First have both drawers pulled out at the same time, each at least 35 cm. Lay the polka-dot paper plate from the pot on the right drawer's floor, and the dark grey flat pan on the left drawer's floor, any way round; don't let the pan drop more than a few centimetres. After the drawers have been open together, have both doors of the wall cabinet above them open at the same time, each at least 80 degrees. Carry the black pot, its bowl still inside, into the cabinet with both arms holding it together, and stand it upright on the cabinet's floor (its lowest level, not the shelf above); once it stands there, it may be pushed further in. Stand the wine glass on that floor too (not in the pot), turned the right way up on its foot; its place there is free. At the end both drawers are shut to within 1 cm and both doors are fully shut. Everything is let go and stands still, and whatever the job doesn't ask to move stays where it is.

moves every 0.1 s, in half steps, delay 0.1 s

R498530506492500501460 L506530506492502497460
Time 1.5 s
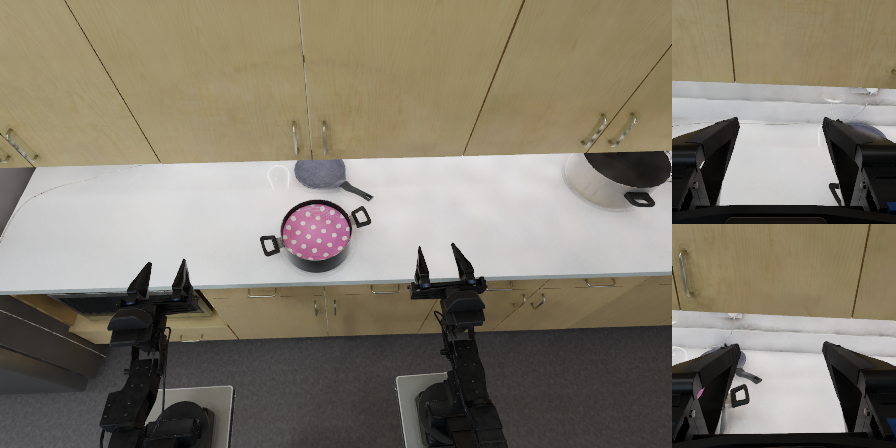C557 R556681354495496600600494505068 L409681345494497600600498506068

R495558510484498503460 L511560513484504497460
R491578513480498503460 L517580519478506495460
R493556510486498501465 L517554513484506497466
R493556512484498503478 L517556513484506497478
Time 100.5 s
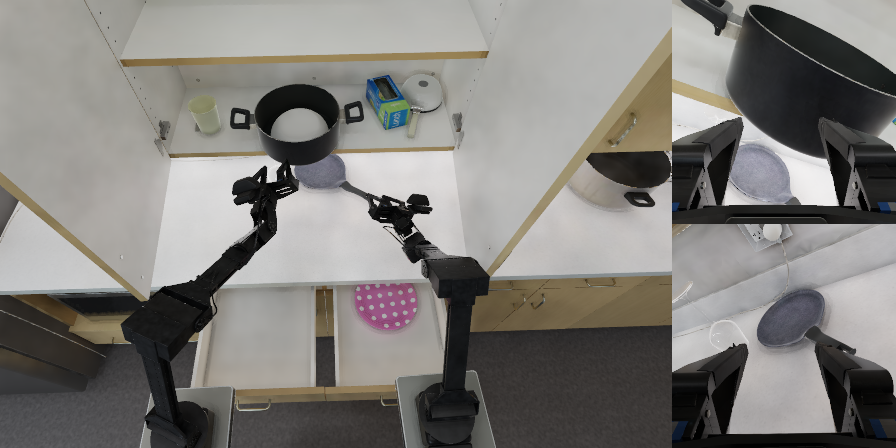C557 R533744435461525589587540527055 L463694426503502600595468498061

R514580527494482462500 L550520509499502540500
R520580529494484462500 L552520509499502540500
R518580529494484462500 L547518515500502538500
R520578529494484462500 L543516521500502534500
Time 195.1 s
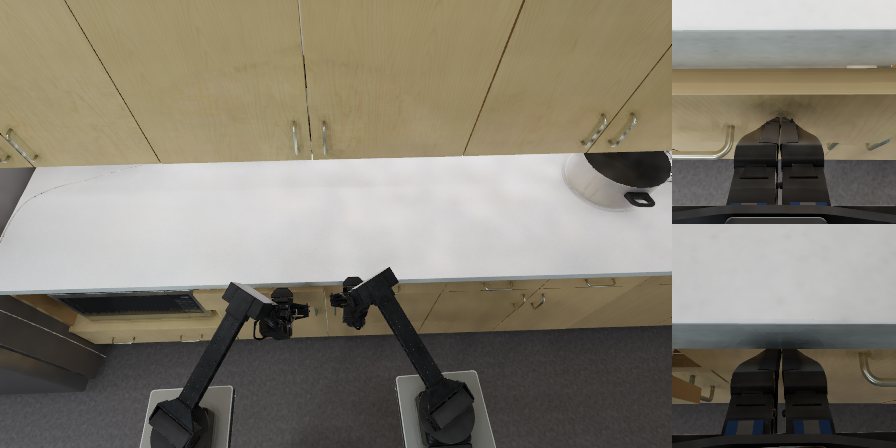C557 R514817390499561579600498503000 L458816379497563577600502503000

R496490506 L503484546508498499500
R498494504 L503482542508498499500
R498496502 L503484540508498499500
L504484538508500499500
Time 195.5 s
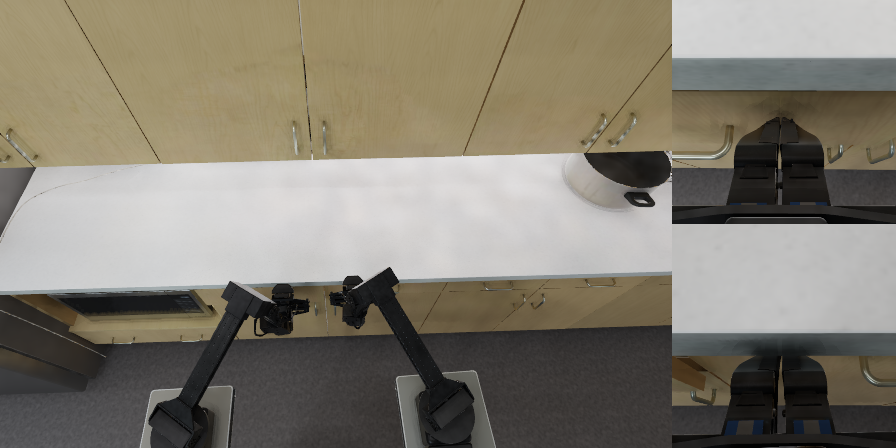C557 R513816390499561579600499503000 L458817383496562578600502503000

L501484540508500499500
L501484540506500498500
L501482542508500499500
L502482538508500499500
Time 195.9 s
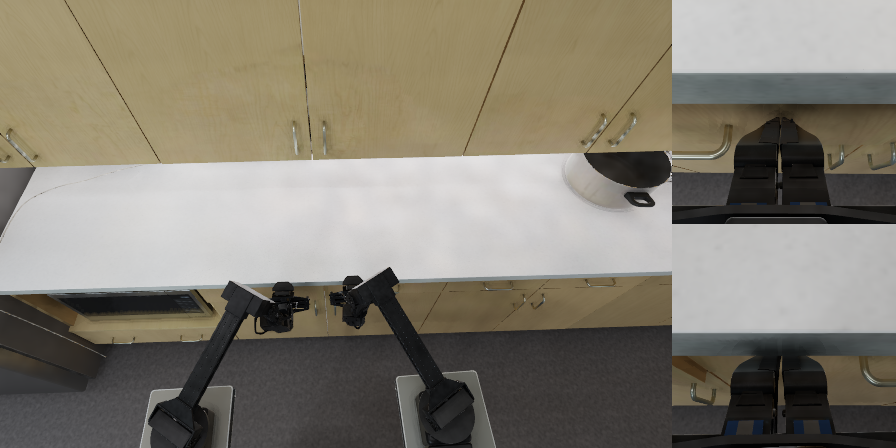C557 R513816390499561579600499503000 L458817386497561579600502503000

L502480532506498498500
L502480526506498498500
L502480524506498498500
L504478524506500498500
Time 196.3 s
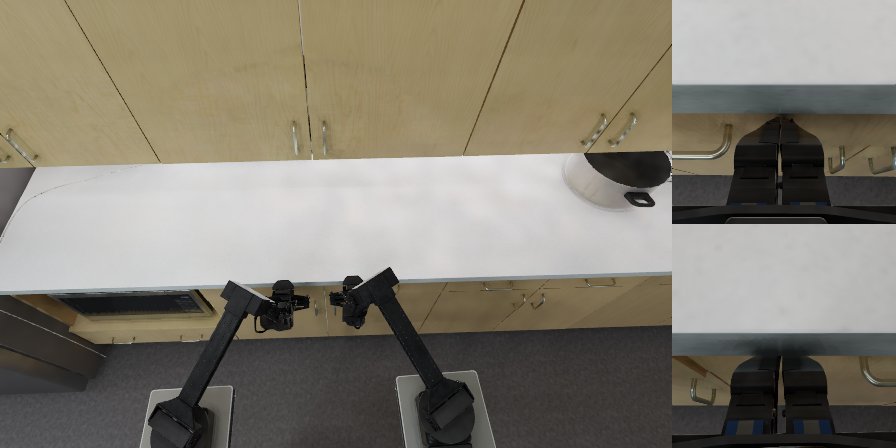C557 R513816390499561579600499503000 L458818387496561579600502503000

L504478526508500499500
L503480522506500498500
L503482518
L503484514
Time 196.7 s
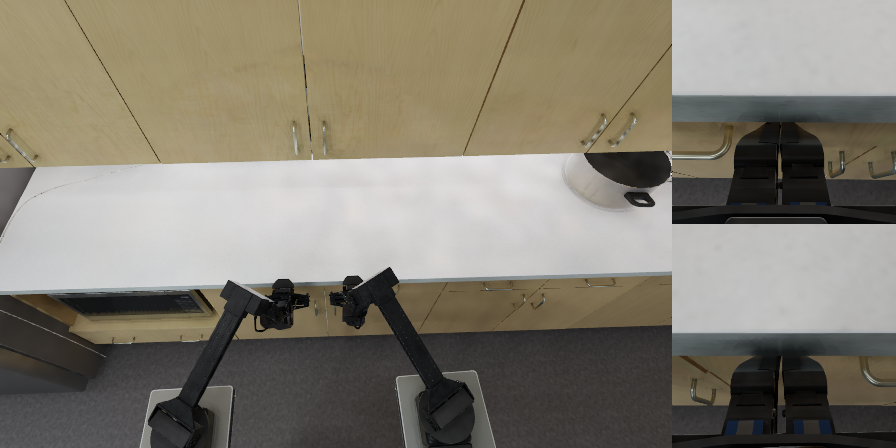C557 R513816390499561579600499503000 L458817388497560580600502503000

L503486512
L503488508
L503488508
L502490506
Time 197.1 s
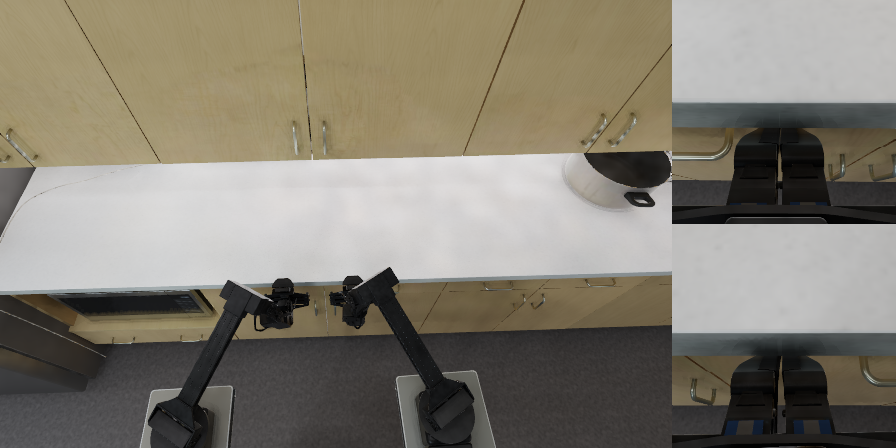C557 R513816390499561579600499503000 L458816389497560580600502503000

L504492504
L502492504
L502494504
L502494502
L504492504
L504492504
L504492504
L502494504
L504492504
L502494504
L504492504
L504492504
L502494504
R500494472502500502540 L504488474502500498540
R502488442502500500540 L504482444502500498540
R498490434500498500540 L504486434500500500540
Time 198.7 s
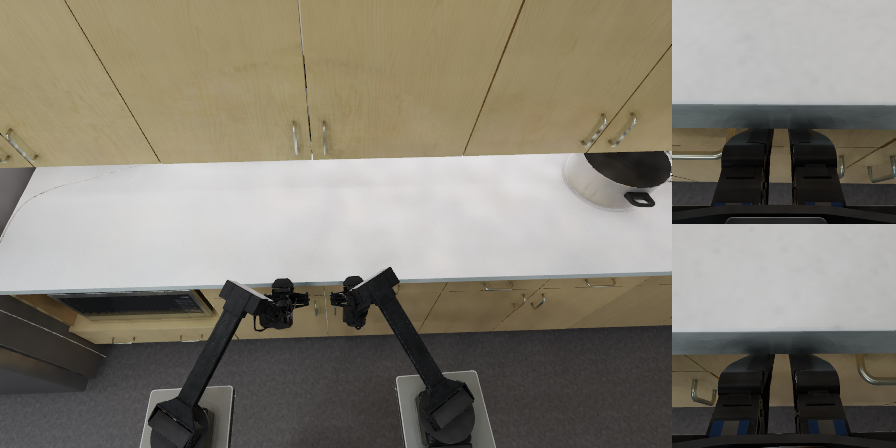C557 R514812389499558581600500502031 L457813387496558582600500504030

R509496420496496498537 L493492419496502502538
R528498412492498497524 L486494407494504502524
R533500422492500495510 L483500415492504503510
R553492429492500495500 L463492419492504503500
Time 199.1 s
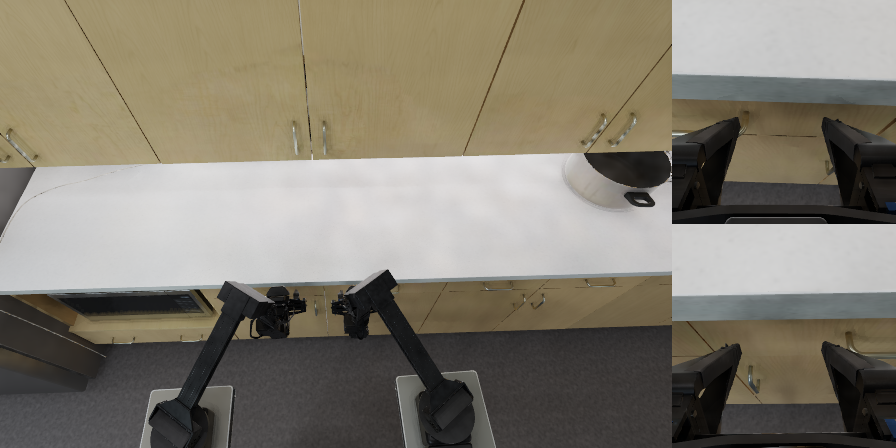C557 R516806378497557582600501503067 L454806377496556583600499505067

R568480432492498495500 L443482422492504503500
R587474429492498495500 L427474423492502503500
R598472434492502495500 L415472424492500503500
R569492448492502495500 L440492440490500503500
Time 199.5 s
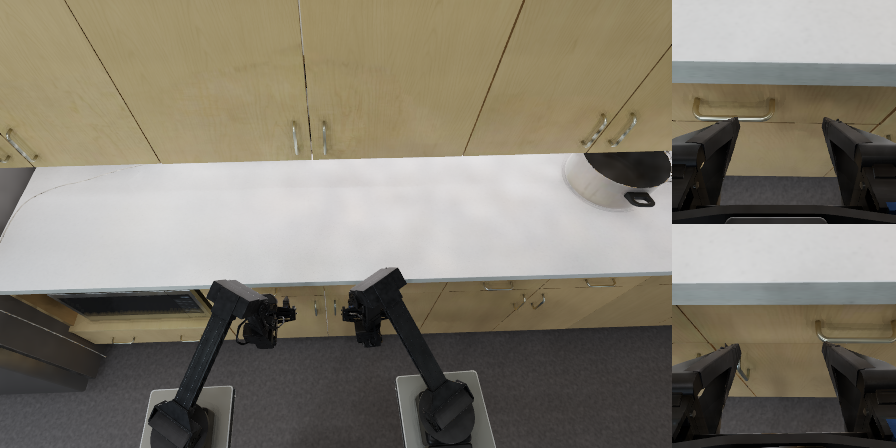C557 R526799371496557582600501504067 L445798370497555583600499504068

R539512460490500495500 L469512454490502505500
R516522469490500495500 L490524461490502503500
R512526471490500495500 L494526464490502503500
R514528471490500495500 L496526466490502503500
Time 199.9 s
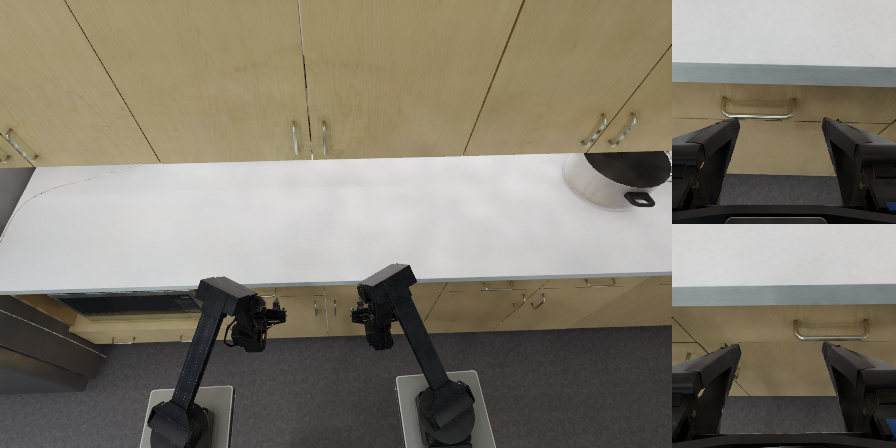C557 R530797370497556583600501503067 L442796369497555584600499504068

R512528471490500495500 L496528466490502503500
R514526473490500495500 L498524472490502503500
R509520481492500497500 L499522478492502503500
R505516486 L497516484494502502500
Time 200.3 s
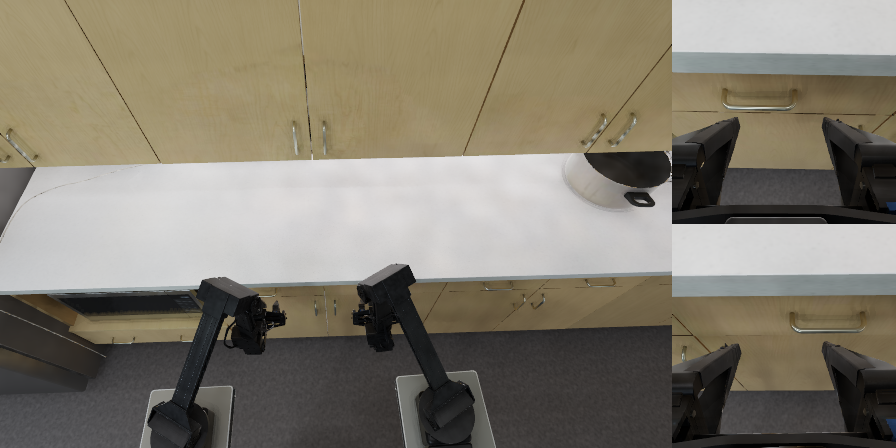C557 R531799368498559581600500503067 L441799366497558582600500504067

R502508494 L499510490
R500504496 L498506496
R500502496
hold
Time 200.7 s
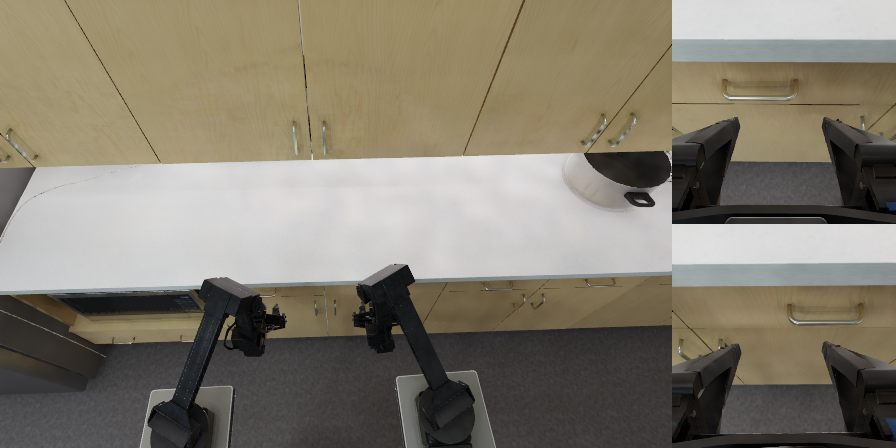C557 R531800367498560580600500503067 L441800365497559581600501503067

hold
hold
hold
hold
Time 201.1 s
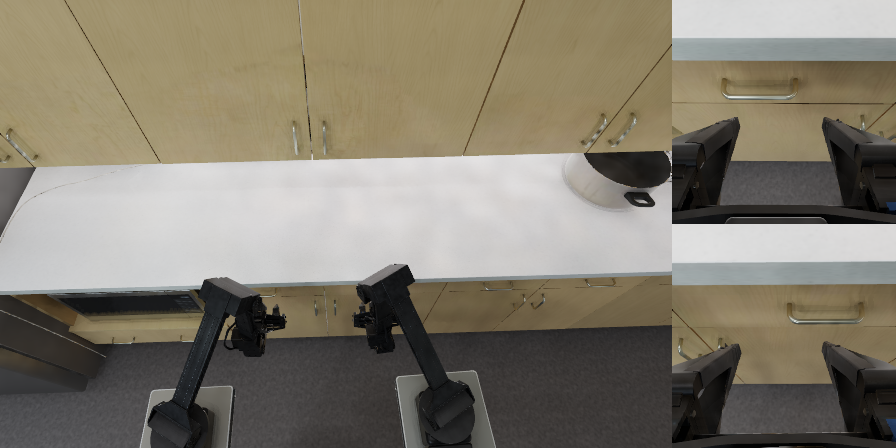C557 R531800367498560580600500503067 L441800365497559581600501503067

hold
hold
hold
hold
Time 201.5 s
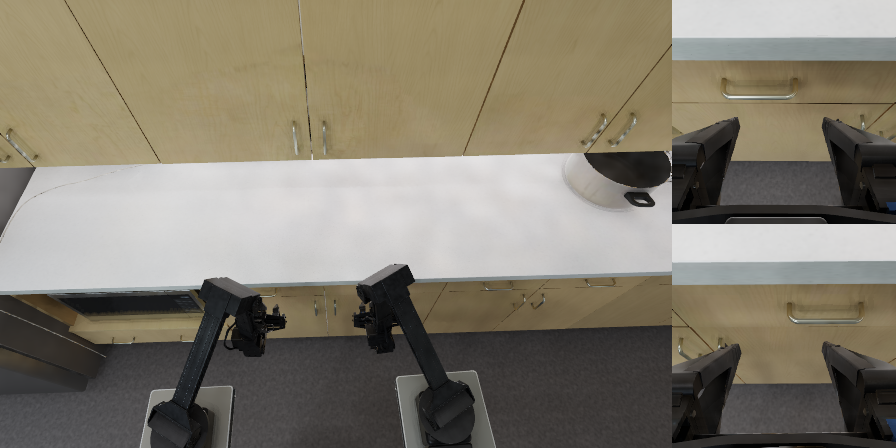C557 R531800367498560580600500503067 L441800365497559581600501503067

hold
hold
hold
hold
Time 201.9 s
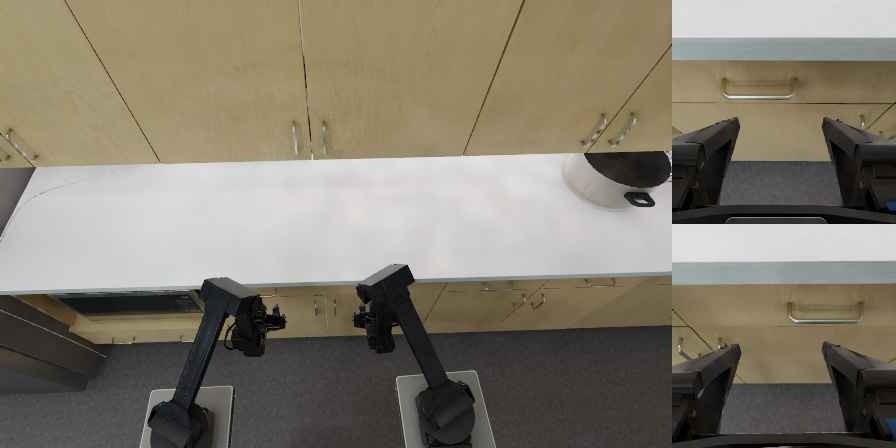C557 R531800367498560580600500503067 L441800365497559581600501503067

done
